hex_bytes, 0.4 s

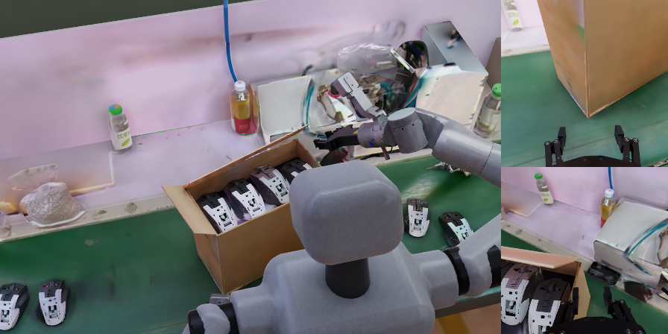R 180 1150 1066, -58 63 51, 70 8 70, 36. L -65 1400 746, 2 38 93, 100 -1 -1, 70. Camera 1440, 0 76 65, 100 0 0

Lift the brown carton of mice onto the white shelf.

80F7AC8257AA829856A0080882D822800800800000
